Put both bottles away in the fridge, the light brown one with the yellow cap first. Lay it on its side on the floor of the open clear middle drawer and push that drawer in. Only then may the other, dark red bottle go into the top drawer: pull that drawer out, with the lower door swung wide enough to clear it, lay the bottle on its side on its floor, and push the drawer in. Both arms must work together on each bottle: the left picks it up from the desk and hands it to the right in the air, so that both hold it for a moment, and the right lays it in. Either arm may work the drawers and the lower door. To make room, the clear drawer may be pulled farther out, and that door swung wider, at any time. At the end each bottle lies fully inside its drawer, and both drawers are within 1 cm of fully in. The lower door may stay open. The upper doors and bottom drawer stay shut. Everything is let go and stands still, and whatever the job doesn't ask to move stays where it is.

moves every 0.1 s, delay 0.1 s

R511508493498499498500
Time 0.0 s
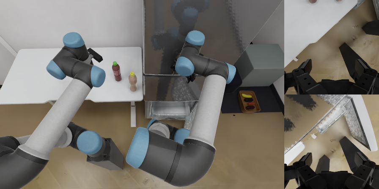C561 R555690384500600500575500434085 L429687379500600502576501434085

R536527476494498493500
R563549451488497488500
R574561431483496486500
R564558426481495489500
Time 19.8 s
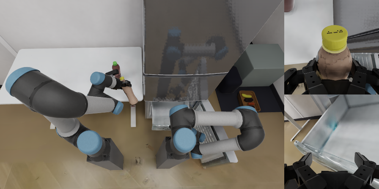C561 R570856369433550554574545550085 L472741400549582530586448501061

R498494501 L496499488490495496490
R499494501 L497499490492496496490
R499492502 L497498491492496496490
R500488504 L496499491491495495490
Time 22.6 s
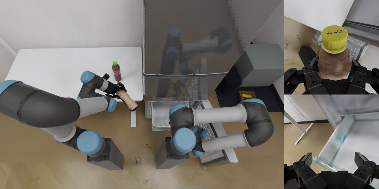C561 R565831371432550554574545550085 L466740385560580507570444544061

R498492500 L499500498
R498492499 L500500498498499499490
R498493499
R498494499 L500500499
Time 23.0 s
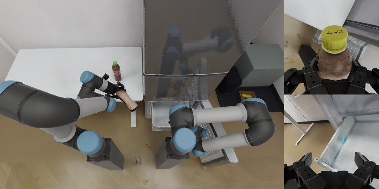C561 R564829371432550554574545550085 L465740385560580506570444545061

R498495500 L500500499499500499490
R498495500 L500500498
R499495500
R499495499 L500500499499499500490
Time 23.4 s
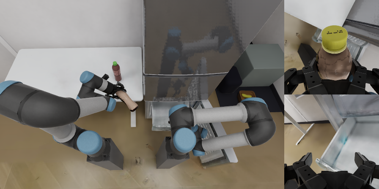C561 R563828371432550554574545550085 L465740384561579505569444546061

R499495499
R499495499 L499500499
R499496500
R499496500
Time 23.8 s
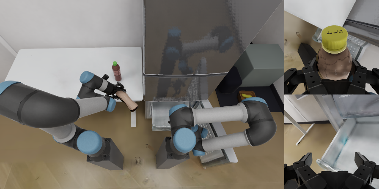C561 R563827371433550554574545550085 L465740384561579505569444547061

R499497500 L500500499498499499490
R499498500 L499500498
L499500497497499499490
R499498500 L499500497
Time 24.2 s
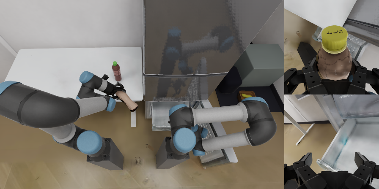C561 R563826371433551554574545550085 L465740384561579504568445548061

L499500497497499499490
L499500498
hold
hold
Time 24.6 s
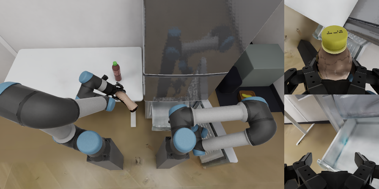C561 R563826371432551554574545550085 L464740383562579503567446550061

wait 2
R499499500499499500500
R497495501499498502500
R495488504499497503500
R492480506499497505500
R488473509499496506500
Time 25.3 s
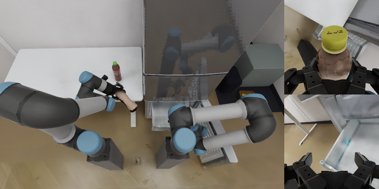C561 R562823371430549551571548552085 L464740383562579503567446551061

R484467510498495509500
R479461511498493510500
R475456511496493511500
R470451510495492511500
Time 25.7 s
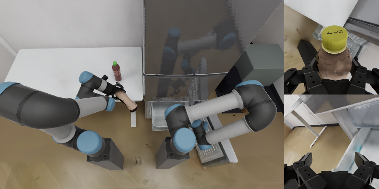C561 R555811375421542545561556555085 L464741383562579503567446551061

R465447509494492511500
R460443507494491512500
R455441504493491512500
R453440500491491512500
